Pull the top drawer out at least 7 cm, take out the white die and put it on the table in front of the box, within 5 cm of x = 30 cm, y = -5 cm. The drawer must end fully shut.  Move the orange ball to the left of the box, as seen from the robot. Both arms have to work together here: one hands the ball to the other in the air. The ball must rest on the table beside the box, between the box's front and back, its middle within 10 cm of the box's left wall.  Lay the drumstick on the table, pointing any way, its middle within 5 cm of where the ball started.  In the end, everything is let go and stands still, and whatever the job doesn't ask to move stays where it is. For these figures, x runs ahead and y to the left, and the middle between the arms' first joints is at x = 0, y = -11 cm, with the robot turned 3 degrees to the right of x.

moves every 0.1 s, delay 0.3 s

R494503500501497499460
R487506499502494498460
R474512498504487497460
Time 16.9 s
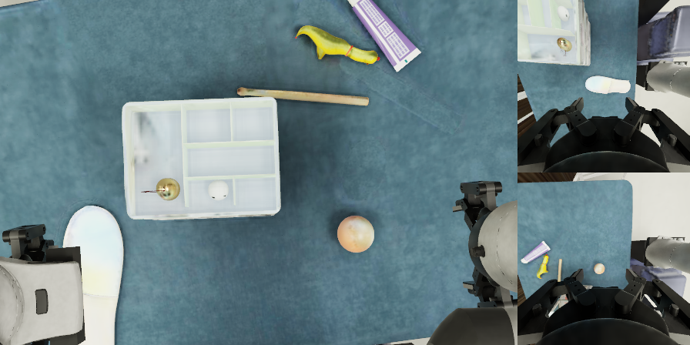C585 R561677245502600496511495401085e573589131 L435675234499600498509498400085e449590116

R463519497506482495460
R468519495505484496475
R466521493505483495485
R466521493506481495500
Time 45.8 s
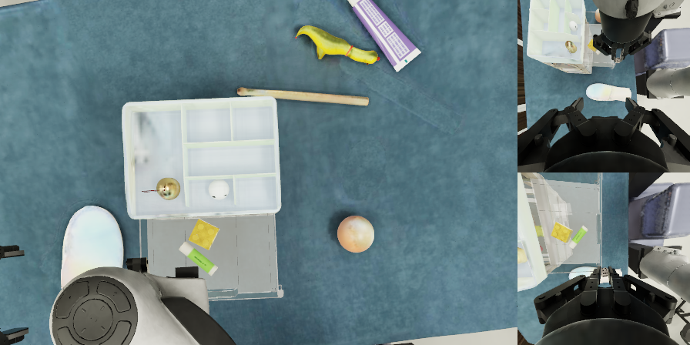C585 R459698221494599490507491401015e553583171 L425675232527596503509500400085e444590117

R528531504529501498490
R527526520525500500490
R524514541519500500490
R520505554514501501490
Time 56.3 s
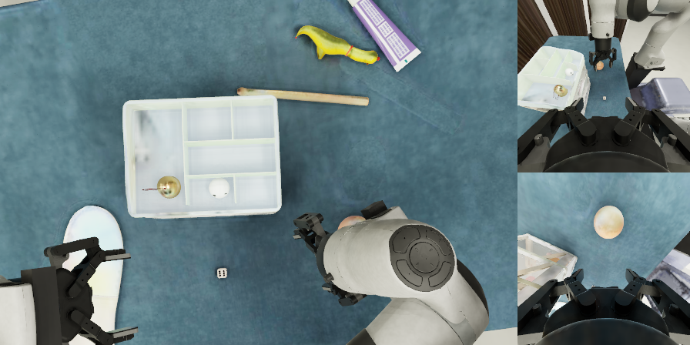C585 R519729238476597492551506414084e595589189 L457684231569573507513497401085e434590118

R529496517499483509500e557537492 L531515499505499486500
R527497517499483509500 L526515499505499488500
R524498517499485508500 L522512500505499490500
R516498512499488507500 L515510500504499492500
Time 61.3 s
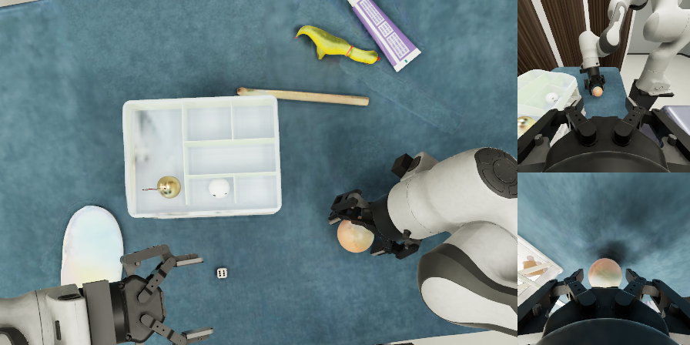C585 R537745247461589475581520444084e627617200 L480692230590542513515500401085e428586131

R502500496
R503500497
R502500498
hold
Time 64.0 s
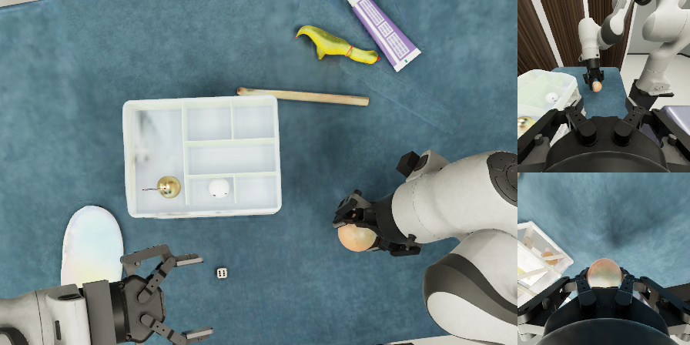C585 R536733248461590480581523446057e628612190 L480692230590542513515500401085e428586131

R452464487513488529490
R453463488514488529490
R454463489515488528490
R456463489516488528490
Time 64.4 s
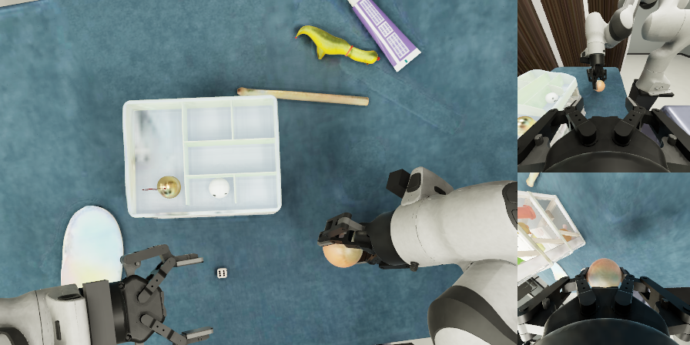C585 R529726242451586484581539457057e633615183 L480692230590542513515500401085e428586131

R456463488516489528490
R457463487516489528490
R457463487515489527490e525572498
R458463487515489527490e522573502
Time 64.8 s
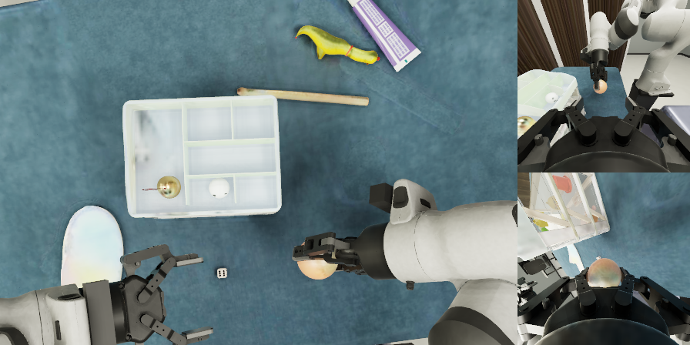C585 R518718239435575486575560472057e640625180 L480692230590542513515500401085e428586131

R467470492511492522490
R476477496507495517490
R484485500504497511490
R489490502503498507490
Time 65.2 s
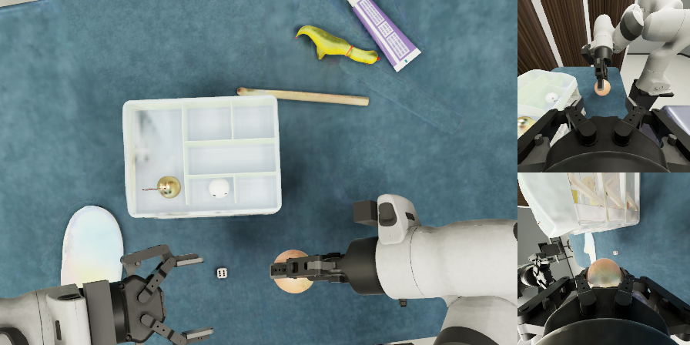C585 R508711234423563488564576490057e646638179 L480692230590542513515500401085e428586131

R491494502503499506490
R492495502503499505490
R492495502502499505490
R493495501501499504490
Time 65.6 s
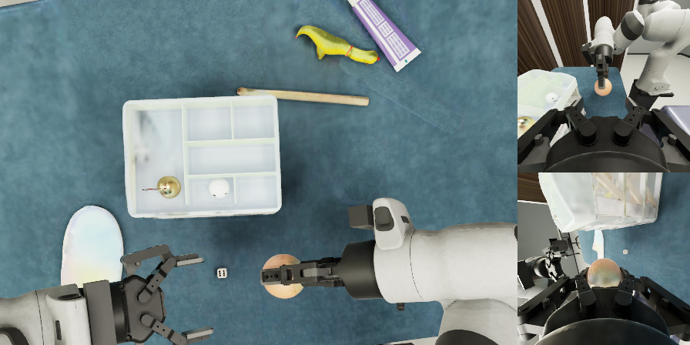C585 R504706233418555487556583495057e648646179 L480692230590542513515500401085e428586131

R495496501
R498498503
R500501503
R502502503
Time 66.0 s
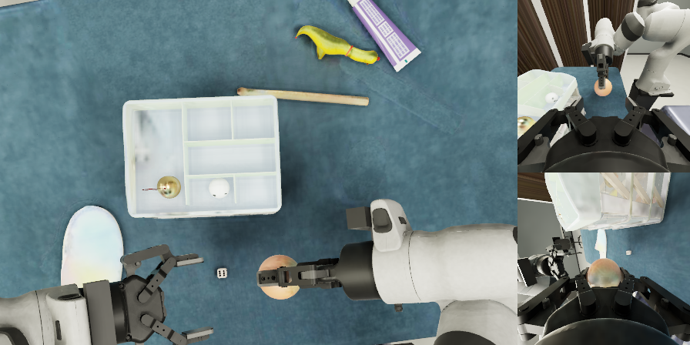C585 R502705233416552487553585497057e649648180 L480692230590542513515500401085e428586131

R502503502
R501502501
R501502500
R501502499
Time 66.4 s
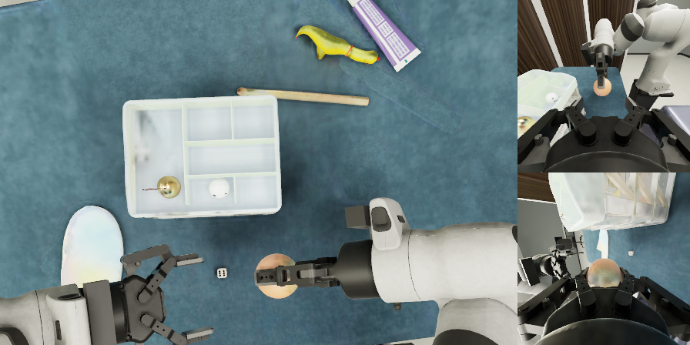C585 R502705233415551488552586497057e649650180 L480692230590542513515500401085e428586131

R501502499
R501502499
R501502499
R501502499
R501502499
R501502499
R501502499
R501502499 L511505503
R501502499 L522509507
R501502499 L535514510
R501502499 L542521511
R501502499 L533524508
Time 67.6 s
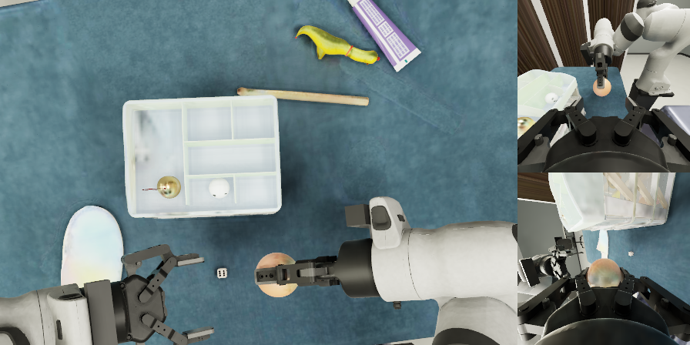C585 R502705234415551488552585497057e649650180 L481692230590542514515500401085e427586132

R501502499 L528527508500502502500
L523526511
L518522513
L517521513502501502500
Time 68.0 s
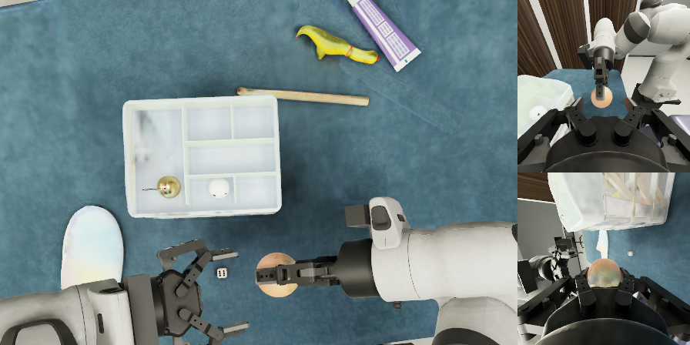C585 R502705234415551488552585497057e649650180 L493694231590540514516499401085e427585138

L516519512502501502500
L514518512502501502500
L512517511
L510516510
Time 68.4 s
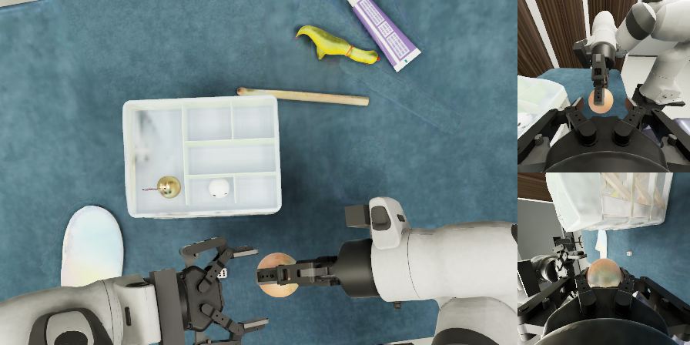C585 R502706234416552487553585497057e649649181 L498697232590541513515498401085e430583145

L509515510
L509515509
L509515509
L508514509
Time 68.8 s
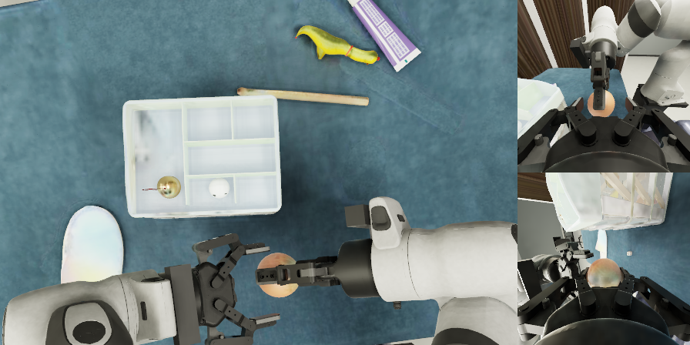C585 R502706234416552487553585497057e649649181 L503699233590541512515498401085e433583150

L505513509
L503512509502500502500
L501511509503500502500
L501511508
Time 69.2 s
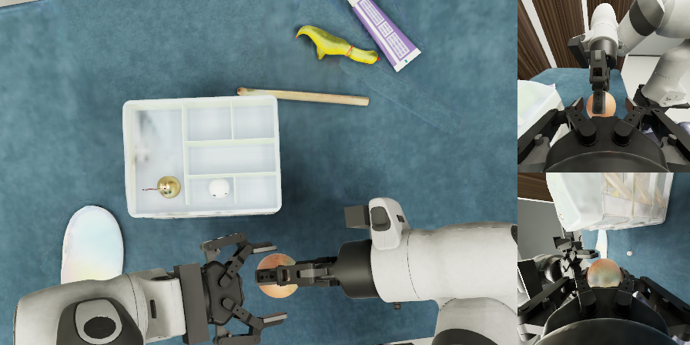C585 R502705233416552487553585497057e649649181 L505700233590541512514498401085e434582153

L501510508
L501510508
L501510506
L501509504
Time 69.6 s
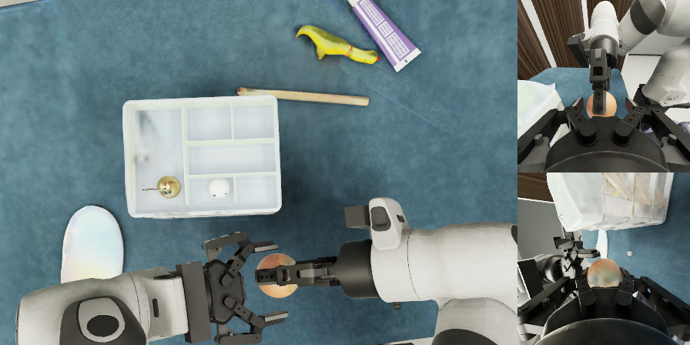C585 R502705233415552488553585497057e649649181 L505701234590541512514498401085e435582153

L500507502
L500503501
hold
L501496499
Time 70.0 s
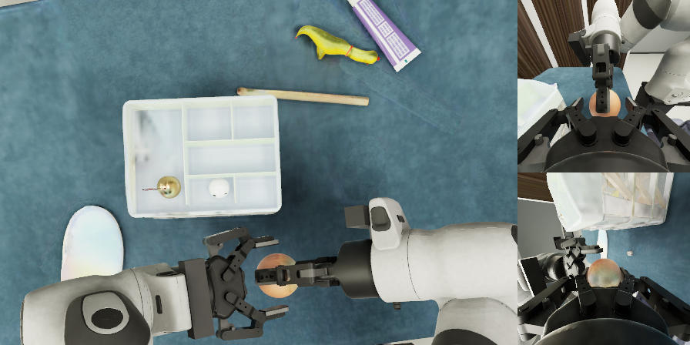C585 R502705233415552488553585497057e649649181 L505703235590542514515500401085e437582156

L501495498
L500495498
L500496498
L499496499
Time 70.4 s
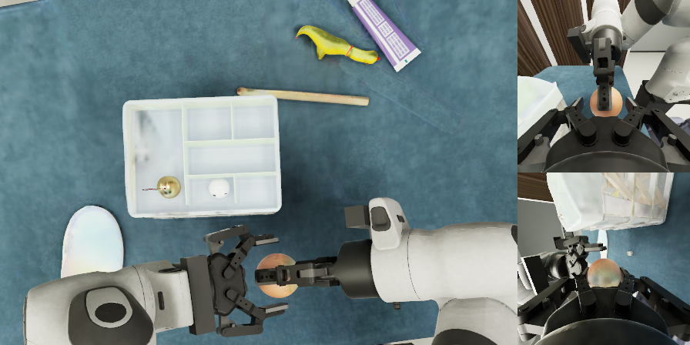C585 R502705233415552488553585497057e649649181 L506704236589543513514500401085e439582158

L499497499
L499497499
L499497499
L499497499500499499460
L499497499500499499460
L499498499500499499460
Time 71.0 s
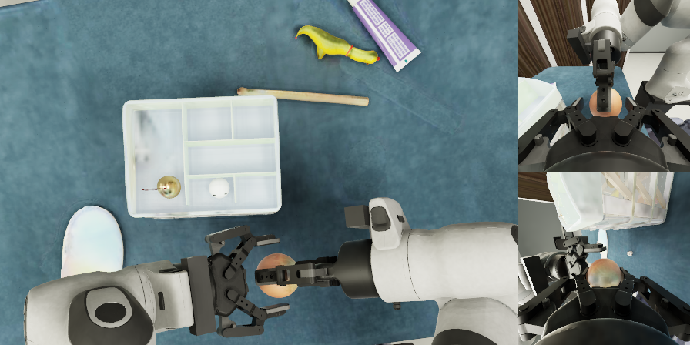C585 R502705233415552488553585497057e649649181 L506704236589543513514500401085e438582158

L498499498499499499460
L498499499500499500460
L498500500500500500460
L499500500500500500460
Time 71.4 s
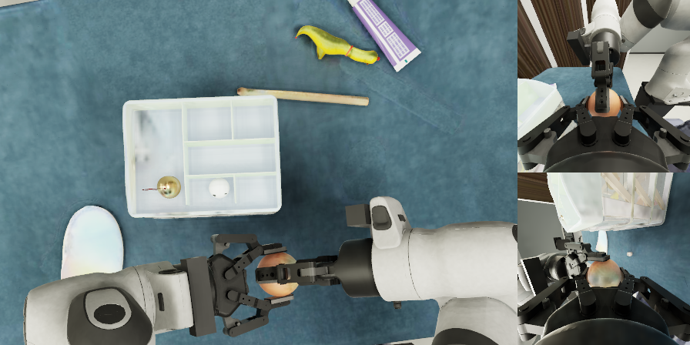C585 R502705234415552488553585497057e649649181 L506703236590542513514500401057e438582158

hold
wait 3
R500500500500500500528
R500500500500500500528
R500500500500500500528
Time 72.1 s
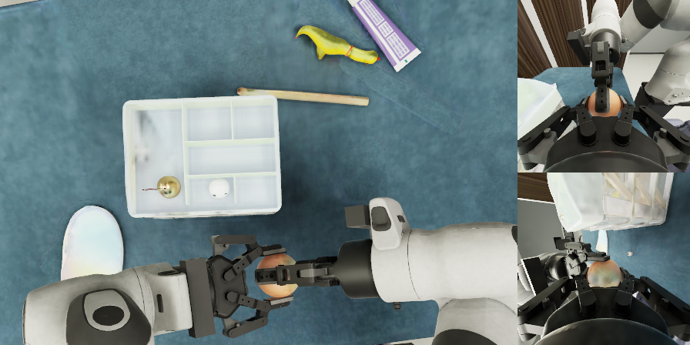C585 R502705234415552488553585497057e649649181 L506703235590542513514500401057e438582157

R501500500500500500520
R501500501500500500508
hold
hold
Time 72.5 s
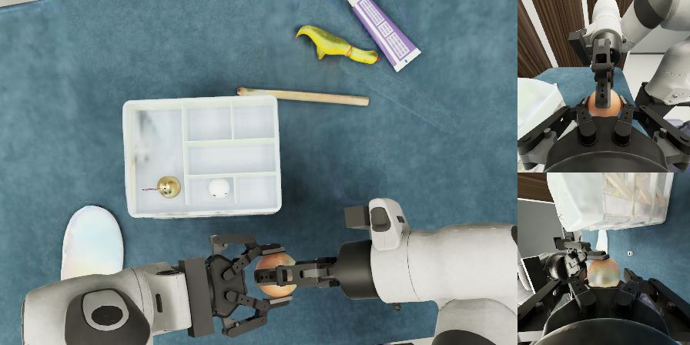C585 R502705233415552488553585497081e649649180 L505703236590542514515500401057e438582157

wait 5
R512493506 L487495499
R524485511 L473489499
R524483512 L471488500
R526482518503497502460 L462489499498498501490
R522482521505494503460 L459494496498498502490
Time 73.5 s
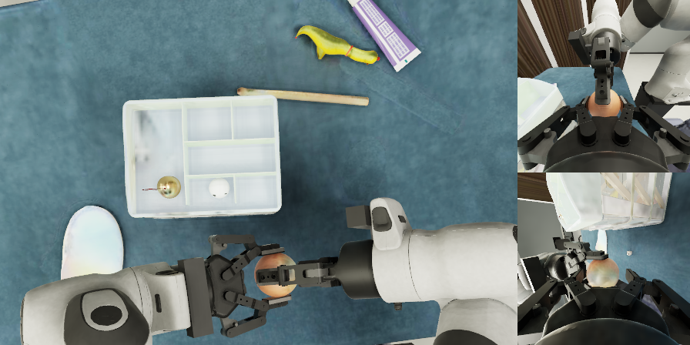C585 R503705234416553487554584497085e649649179 L504703235590542513514501401057e437582157

R521482524507491503460 L454499493497499504490
R513482521505492504473 L463500494497499503490
R507488520506490504488 L463503494497499504490
R502494519508488503500 L462506494497499505490
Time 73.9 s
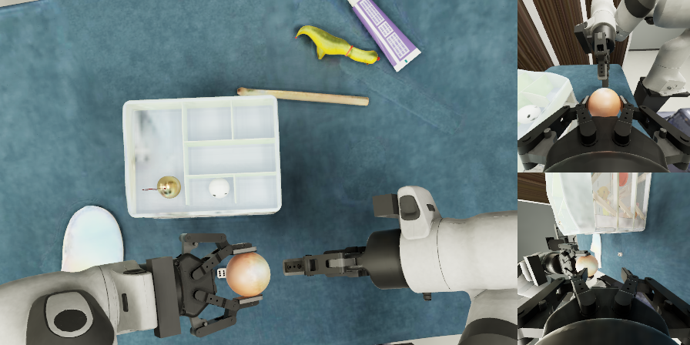C585 R512704237419558488559581498067e650648170 L495702236589544512513502401057e434582152

R499499519509486502500e499506529 L457509494497500506490
R495499517507488502500e498503530 L464507496497499504490
R493501518508487501500 L462507496497499504490
R495505519508486499500 L460508497497499505490
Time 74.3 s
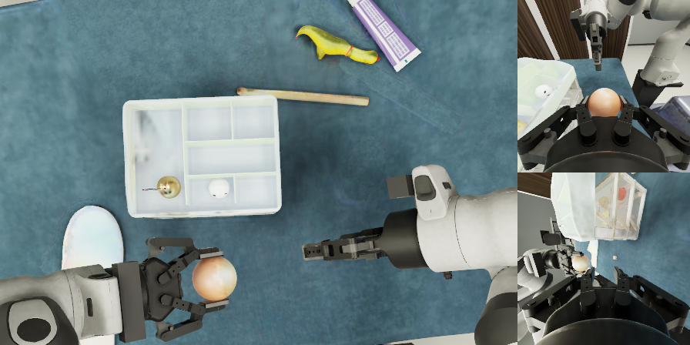C585 R519703244422562486561579510040e650651169 L482704234586550511512503401057e431583148

R497508521510485498500 L454510497497499507490
R498507519508488498500 L462507499497499506490
R499509520509488497500e493493531 L460508503496499506490
R500511520510487496500e492491531 L458510505496500507490e507498518
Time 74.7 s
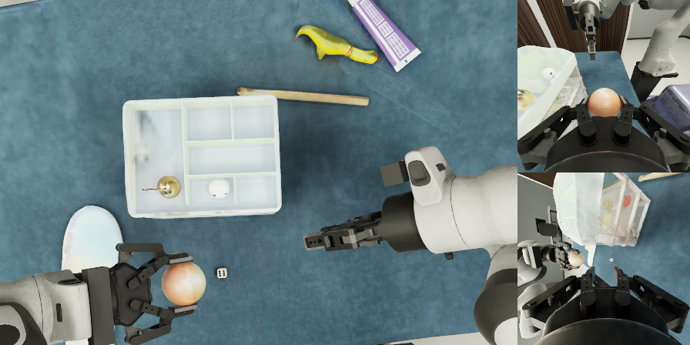C585 R519704248425564483560577523040e650650175 L471707232583554511511503401057e431583146

R501514522511486495500 L452514507495500508490
R501514520509488495500 L458514507495500507490
R502515522510488494500 L459519512494501509490
R502517524511487493500 L459522517495502510490
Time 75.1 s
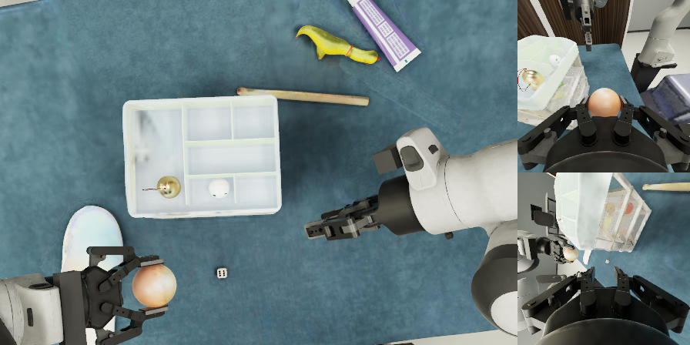C585 R519705252428566481559574533040e649650181 L461708231580559511511504401057e431583145

R503518526512485492500 L455525522495503512490
R502516522510488493500 L461523520495502510490
R502516523510488493500 L465526527496503511490
R502516525511487493500 L470527533496503512490
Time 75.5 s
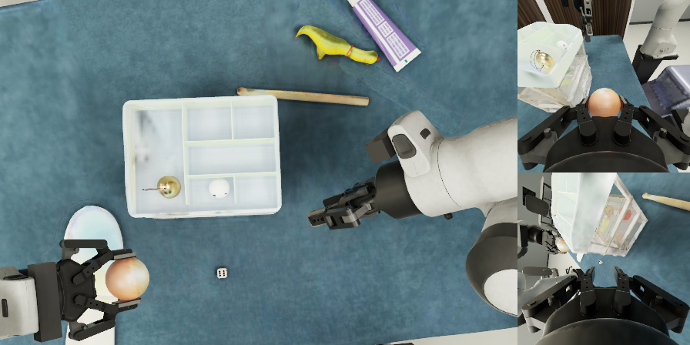C585 R521708257433571479557567547040e647649187 L450711234575565511511504401057e432583151

R503518527512485492500 L472529540496503514490
R502516524510488494500 L479526537497503512490
R502517525510488494500 L487526542497503511490
R502518526510487493500 L493526546497502511490
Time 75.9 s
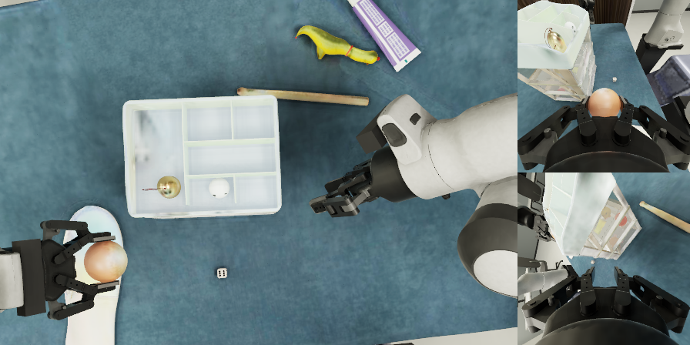C585 R522710263439576480555560558040e645648193 L441715240570571509510502401057e434583161

R504520529511485492500 L496527553497501511490
R502518525509488493500 L497524546498501510490
R502519527509487493500 L499525547497500510490
R502520528510487493500 L499525549497499510490
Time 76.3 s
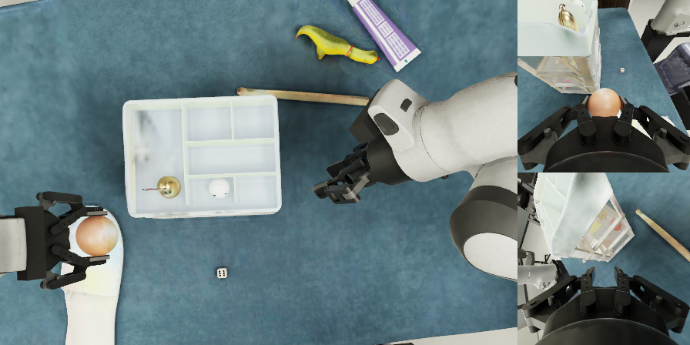C585 R523712268444580481552552568040e643647197 L437718248564577506507502400057e437584171

R504521531511485493500 L500525554497498510490
R502519526509488494500e483488523 L500522545497498509490
R503520532511486493500e480487527 L500526546497498509490
R504523538513483491500 L501530547497498509490
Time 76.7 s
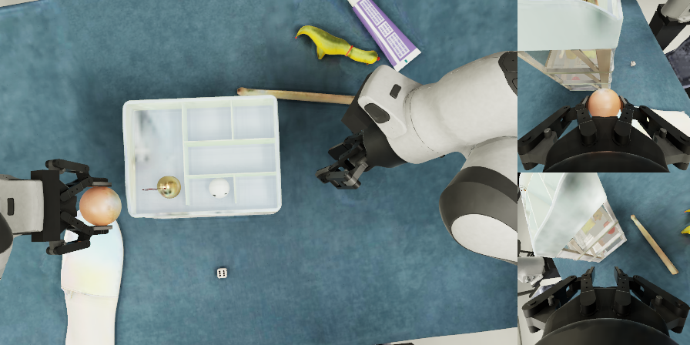C585 R524716276451585483546542578040e640645203 L437723261557582504504502400057e442588183

R504521534512485491500 L500527540498498507490
R503522539513484491500 L501531536498498506490
R504522541514483490500 L501535530498498506490
R503520535512485492500 L500531524498497505490
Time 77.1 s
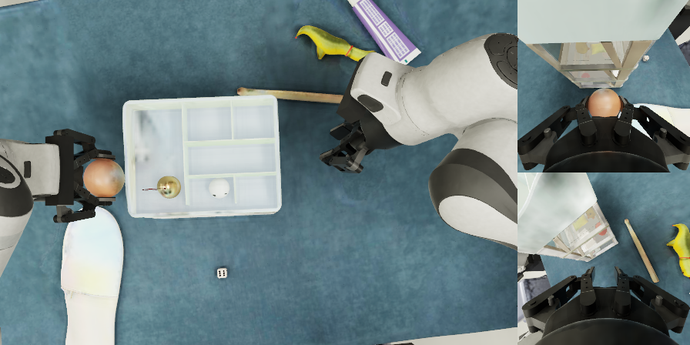C585 R526719282455588486539533586040e637644207 L437726271552586503503502400057e445591191

R503520534511485492500 L501533518498497504490
R503519531510486492500 L501532515499497503490
R503519530509487492500 L501531512499497502490e502519524
R502517524507489493500 L500527511e501516520
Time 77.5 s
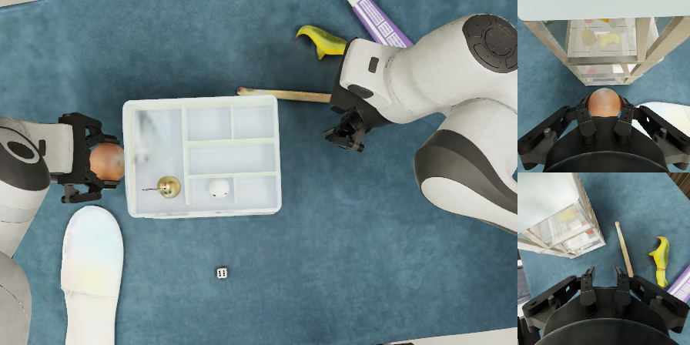C585 R527723294464593493527518595040e632643214 L438732278548588501502500400057e448596199

R501516521506490494500 L500525510
R501515519506491495500 L498522510
R501514517505492495500e486492512 L498521510
R501514515505493495500e486492512 L499520510
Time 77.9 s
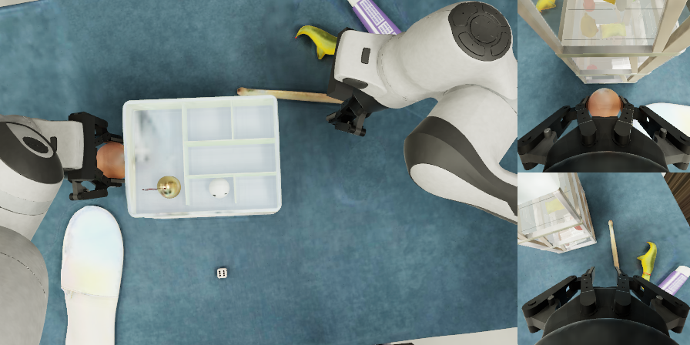C585 R528725301468595498519509598040e629643218 L438738279546589500503499400057e449599203

R500513515505493495500 L499520510
R499512515505493496500 L499518509
R498512515505493496500 L499516509
R498511513505494497500 L499514509
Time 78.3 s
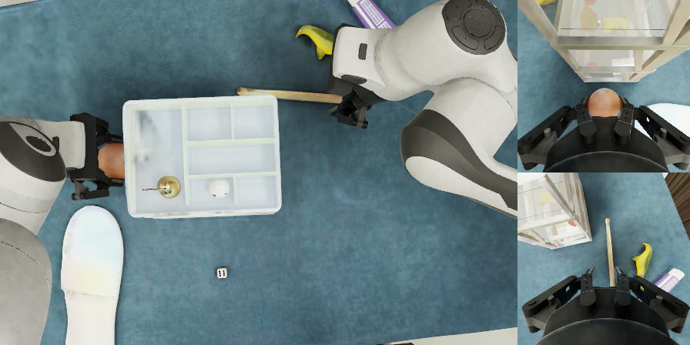C585 R529727304471596500514505599040e627643219 L438741279546589500504498400057e449601205

R497511511504495497500 L499512509
R497510508503496498500 L499512509
R497510506502497498500 L499511507
R497510506502497498500 L499509505
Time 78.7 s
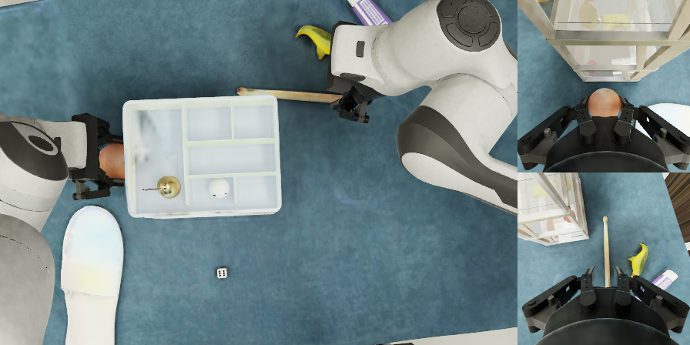C585 R530727306473596501511502599040e626642220 L438742279546589500504498400057e449601206

R497510506502497498500 L500505503
R497509505502497498500 L499504501
R498505504 L500504500
R499502502 L500504499
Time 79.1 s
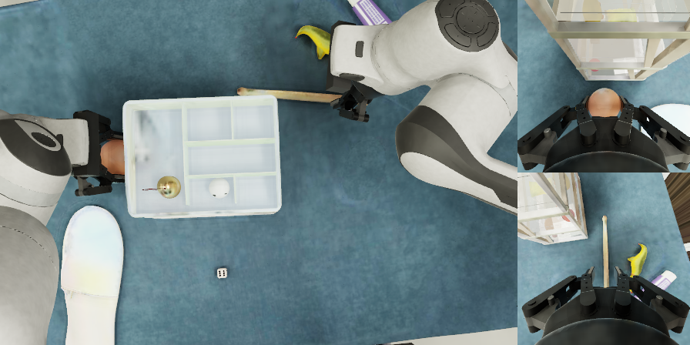C585 R530728307473596502509500600040e626642221 L438744281546589502505499400057e449603208

L500504499
L500504499
L500504499
L500503499
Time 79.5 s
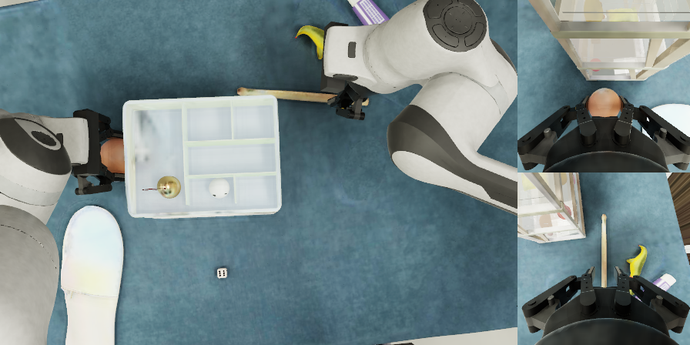C585 R529730309475597503507499600040e624642223 L438744282546589502505500400057e449603208

L500503499
L500503499
L500503499
L500503499
L500503499
L500503499
R495512498 L500503499500500501528
R490525497 L500503499500500501528
R486536497 L493490499500500501528
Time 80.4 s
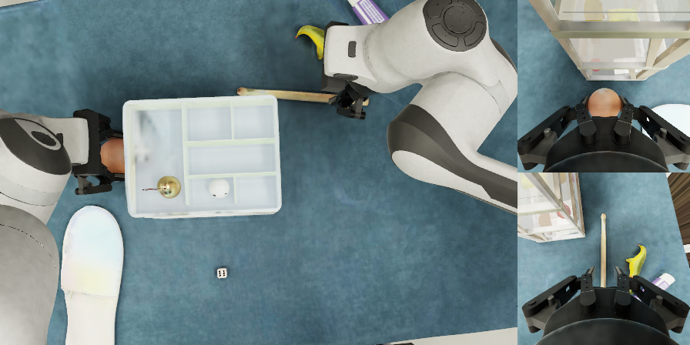C585 R529730309476597503507498600040e624641223 L438744282546589502505500400057e449603208

R482542497 L487476498500500500521
R480536498 L481459499500500500510
R481528500498501503500 L477448498
R483520503498502503500 L479442494
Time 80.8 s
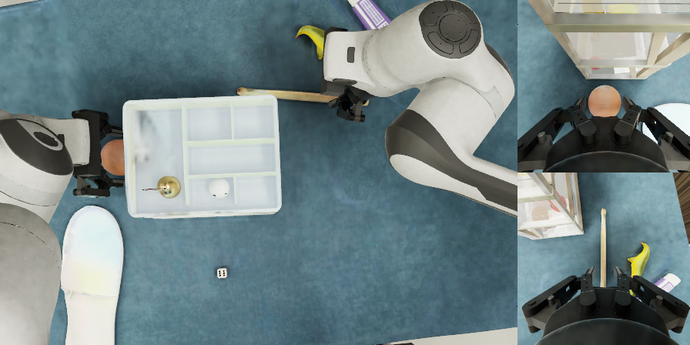C585 R530736308476597504506497600040e623642224 L437745281545589502505500400080e449603208

R486514506498503503500e494516510 L486447492498499498500
R487512506499503503500e494514509 L491453490497499497500
R488511506499503503500 L494460488497499498500
R488510504499502502500 L495466487496499498500
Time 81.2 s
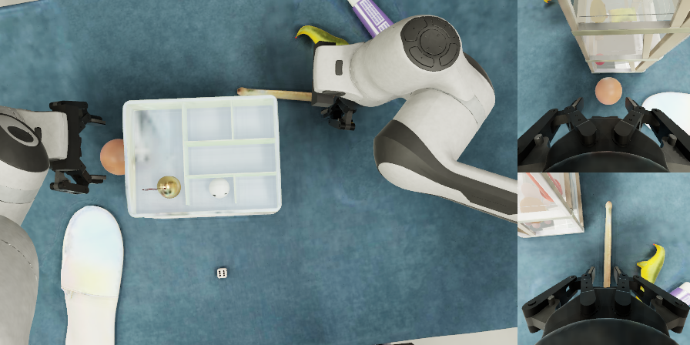C585 R527744307476597503504498600040e621645226 L430737284544590503504502400085e447601206

R488509504499502502500 L495469487496499499500
R488508504499502502500 L496471487496499499500
R488507504499502502500 L497473488496499499500
R489507504499502502500 L497473488496499498500
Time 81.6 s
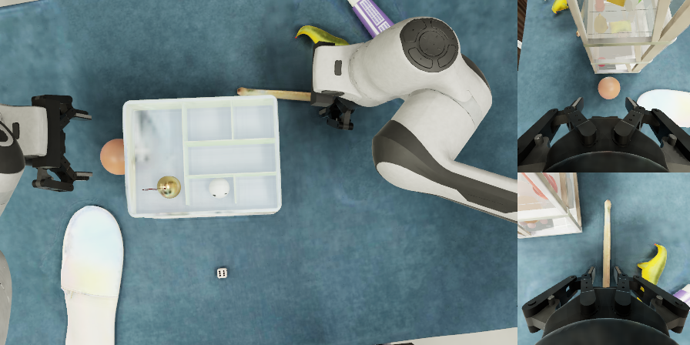C585 R527745307476597503505498600040e621645227 L427730284545589504503503400085e446598202

R489506505499502502500 L497473488496499498500
R490506504499502502500 L496473488496498498500
R492505503 L497475488496498499500
R496503501 L498477487497498499500
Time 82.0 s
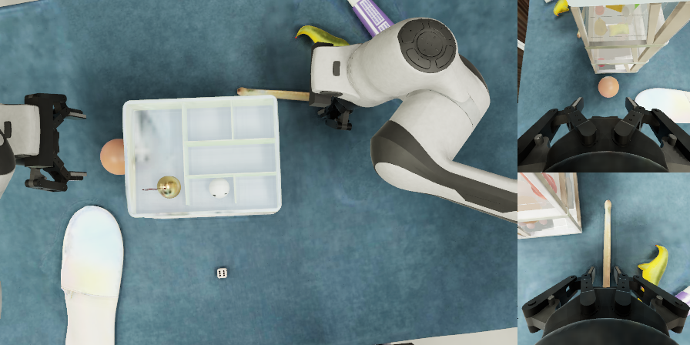C585 R526746307475597503505498600040e620646227 L426727284544589504503503400085e445597200

L500479487497499499500
R503499500 L501481487496499499500
R503498499 L501482486496499499500
R503499499 L501482486496499499500
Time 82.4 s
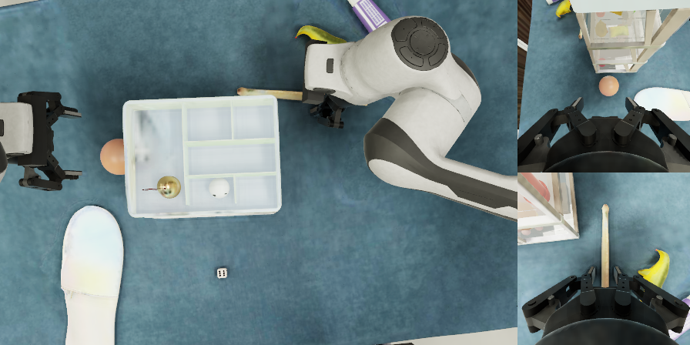C585 R523748308473596503507499600040e619649229 L425725284545589504503503400085e444596199

R503499499 L501483489497499499500
R503499499 L502486491
R503499499 L503492494
R503499499 L503498496
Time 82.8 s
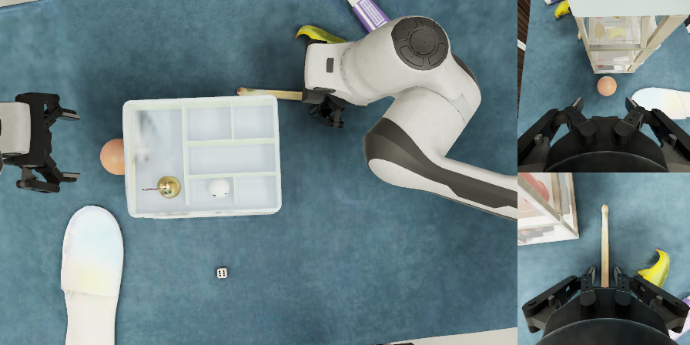C585 R523748308473596503507499600040e619649229 L425723283545589502503500400085e444595198

R503499499 L502503498
R503499499 L501505500
R503499499 L500504502
R502499499 L498503503
